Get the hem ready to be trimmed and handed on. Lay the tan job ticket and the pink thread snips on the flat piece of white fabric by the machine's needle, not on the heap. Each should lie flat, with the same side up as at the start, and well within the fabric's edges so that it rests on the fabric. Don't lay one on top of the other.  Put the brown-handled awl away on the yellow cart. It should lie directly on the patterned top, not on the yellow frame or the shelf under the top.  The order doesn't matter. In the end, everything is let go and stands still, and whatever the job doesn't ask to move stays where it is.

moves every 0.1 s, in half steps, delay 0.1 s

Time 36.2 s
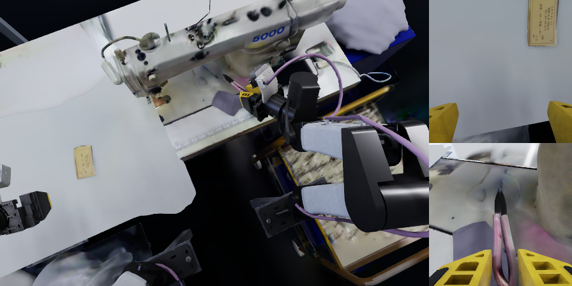C577 R521661325436549559571509570021 L398640248493595530597499524073

hold
R502498481
R502494460
R490492417
R480500380494502499500
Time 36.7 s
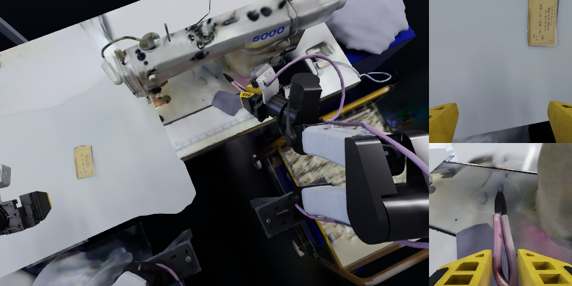C577 R521657322435547560570506571021 L398640248493595530597499524073

R445510371490504498500
R421518385487508499500
R404530415484514497500
R405540443481524494500
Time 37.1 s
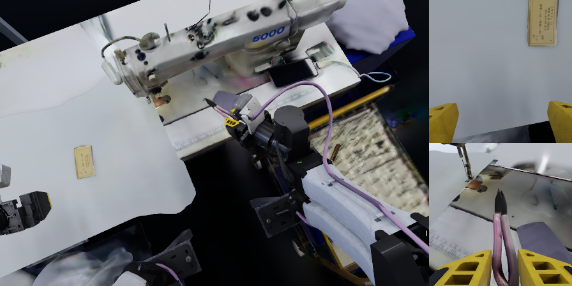C577 R504653299427544553561505579021 L398640248493595530597499524073

R404532469487534494500
R396512488496538498500
R384486500506538507500
R375468502513536516500
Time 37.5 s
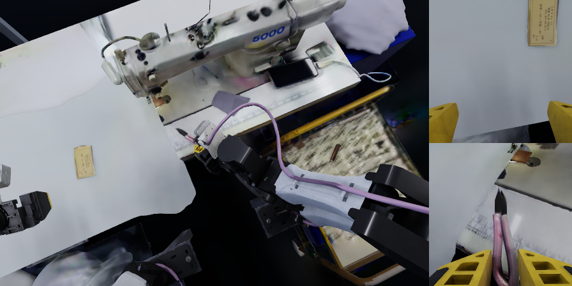C577 R484662287433557548561505579021 L398640248493595530597499524073

R375474496509534515500
R379486487506530511500
R392494488505526509500
R405504487503524503500
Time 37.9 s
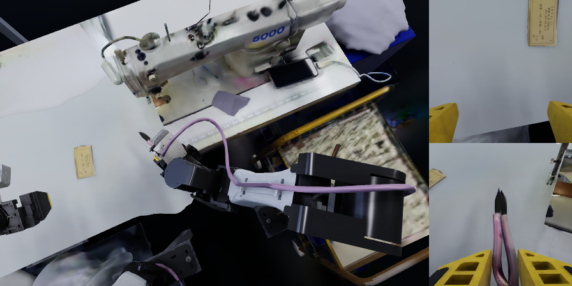C577 R459657282432550553565508576021 L398640248493595530597499524073

R432530501503522497500
R444548513502520494500
R470564524502516494500
R484566528502514494500
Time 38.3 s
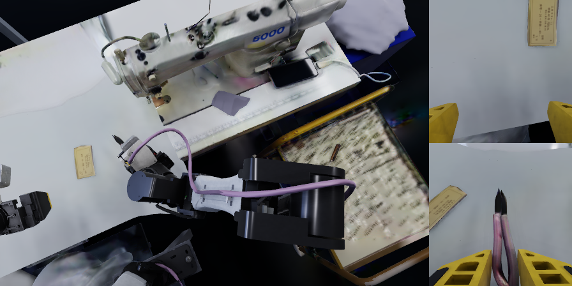C577 R446661281434550556568507573021 L398640248493595530597499524073

R496554524503512499500
R496540520503512503500
R498526519504512506500
R502522516504510506500
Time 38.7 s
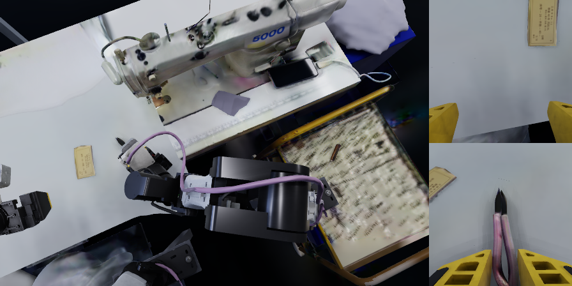C577 R445669282436552556568505573021 L398640248493595530597499524073

R504516517505510504500
R506512516505510504500
R508510517504510502500
R509512515504510502500
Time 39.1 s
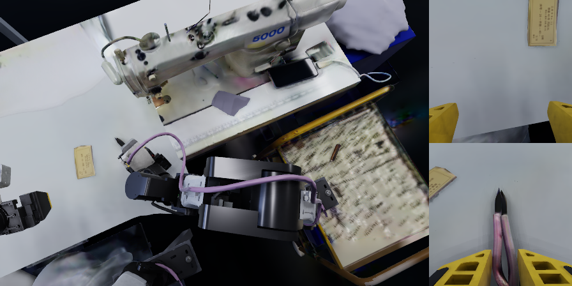C577 R445669282435551556568507573021 L398640248493595530597499524073

R511512516504510500500
R511512516504510500500
R510512513503510499500
R509508510502508501500
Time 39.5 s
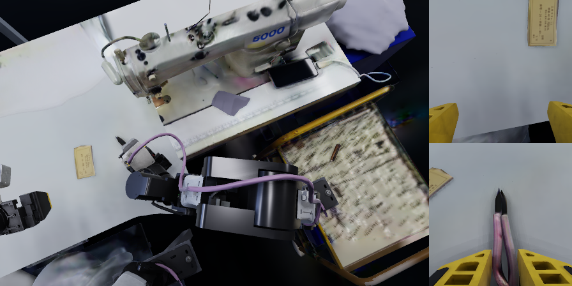C577 R445671283437550559570506571021 L398640248493595530597499524073

R505504504
R504502502
hold
hold
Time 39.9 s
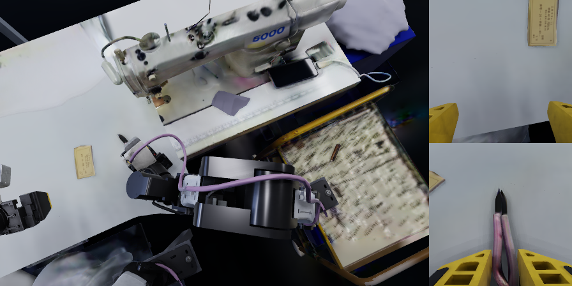C577 R446671284438549561572506569021 L398640248493595530597499524073

hold
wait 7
R501502498501498498524
R501502498500498500524
R500502500500498500515
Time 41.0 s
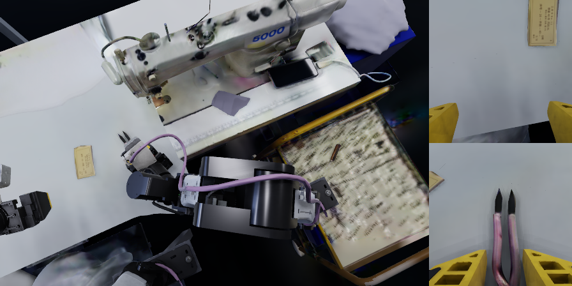C577 R446671284438549561572506569044 L398640248493595530597499524073

hold
hold
hold
R498484499
R500468500
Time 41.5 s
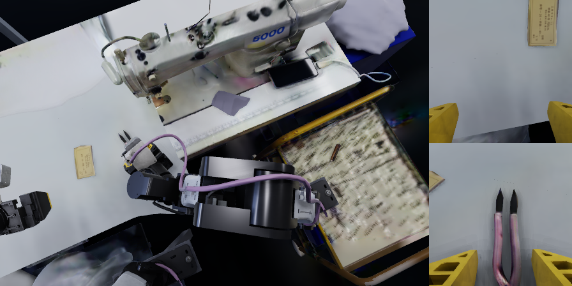C577 R446671284437549560572506569044 L398640248493595530597499524073

R512450507499504497500
R524430515497506497500
R559438534493516495500
R590462550491526492500
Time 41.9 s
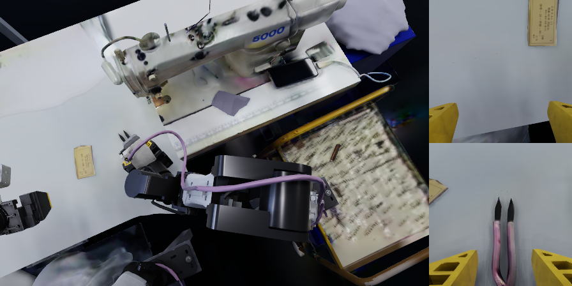C577 R448662286438549561573507568044 L398640248493595530597499524073

R625490563485534485500
R641504568484540482500
R648502571484542482500
R646500570483542484500
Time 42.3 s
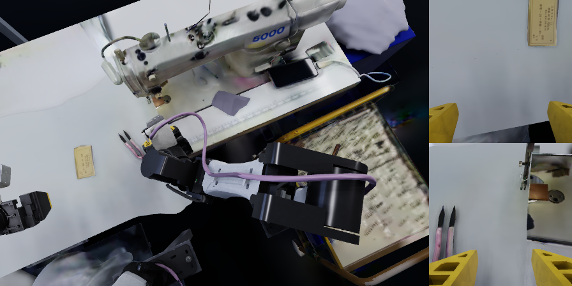C577 R468661297454557568585505552044 L398640248493595530597499524073

R647506568483542484500
R649510565480542485500
R646516559480540485500
R641514557480538485500
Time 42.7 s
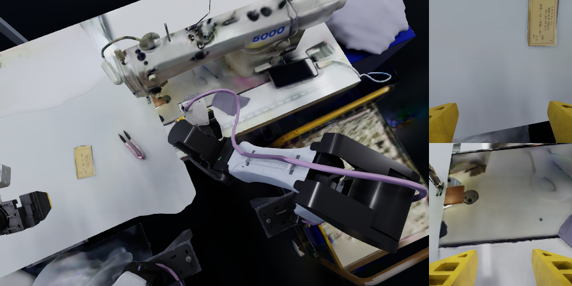C577 R492662311476565572596503529044 L398639248493595530597499524073

R622522551483528488500
R605532546485518489500
R574538530491506492500
R544538524495498496500
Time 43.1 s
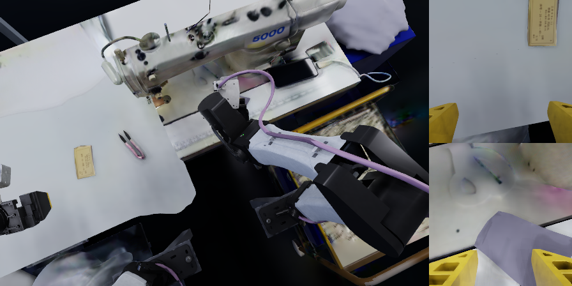C577 R512666320492571570599499512044 L398639248493595530597499524073

R513536516498492499500
R496532514500492500500
R489522510503494503500
R491516511503496503500
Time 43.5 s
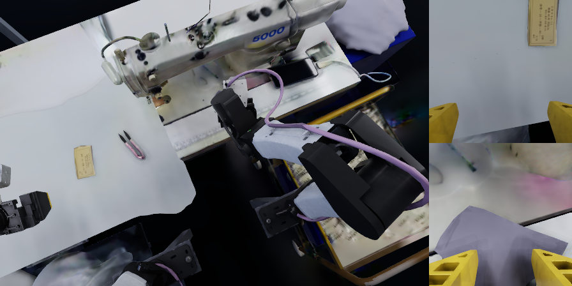C577 R514673322492573568599498514044 L398639248493595530597499524073

R495510507
R499510502
R502510496
R502510494
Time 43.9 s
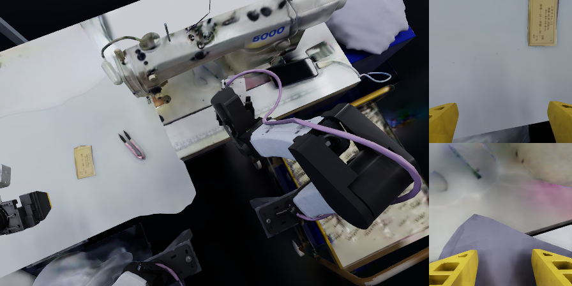C577 R513673323490570570599500514044 L398639248493595530597499524073

R503510493
R503510493
R503510493
R503510493
R503508493
R503508493
R505508493
R505508493
R505508493
R505508493
R505508493
R505508493
R505508493
R504508495
R504506495
R503506497
R503504499499492497500
R504504502499484497500
R503504503499472497500
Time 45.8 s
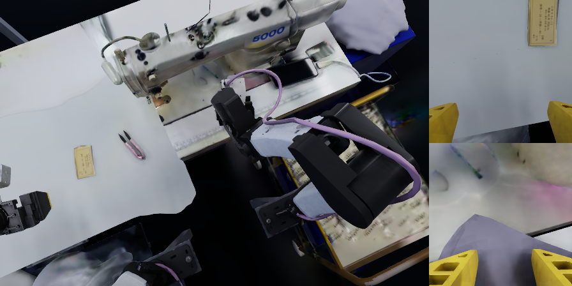C577 R513673324488570570598500517044 L398639248493595530597499524073

R502504505498466499500
R500504504496460498500
R498504504497458497500
R496504500497456497500
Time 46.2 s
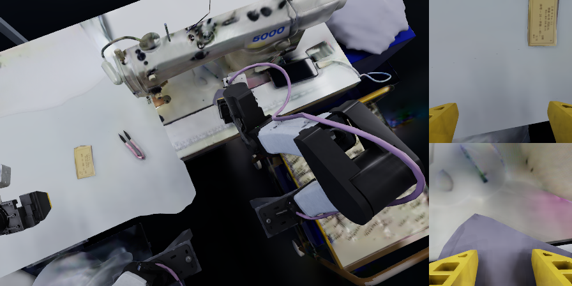C577 R514673326477570567595500533044 L398639248493595530597499524073

R494504499499456497500
R494504498499460497500
R493504497499464497500
R493504497499472497500
